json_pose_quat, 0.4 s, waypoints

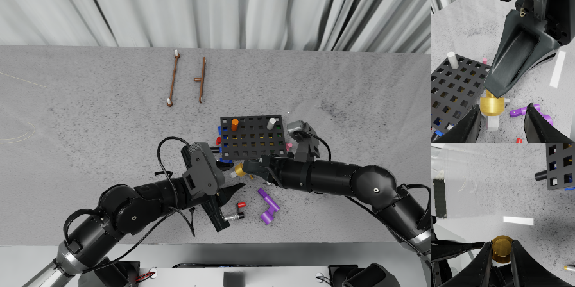R 229 -22 190, 29 78 -55, 1 -57 -82, 14. L 206 19 197, 39 -79 -47, -89 -45 1, 38. Camera 61 52 740, 37 0 -93, 2 -100 0
{"right": {"position": [0.229, -0.022, 0.190], "rotation": [0.457, -0.877, 0.065, -0.133], "gripper": 0.014}, "left": {"position": [0.206, 0.019, 0.197], "rotation": [0.274, 0.732, -0.449, 0.434], "gripper": 0.038}}

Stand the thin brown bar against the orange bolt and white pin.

{"right": {"position": [0.230, -0.064, 0.192], "rotation": [0.431, -0.871, -0.001, -0.236], "gripper": 0.000}, "left": {"position": [0.257, 0.076, 0.174], "rotation": [0.206, 0.822, -0.344, 0.405], "gripper": 0.052}}
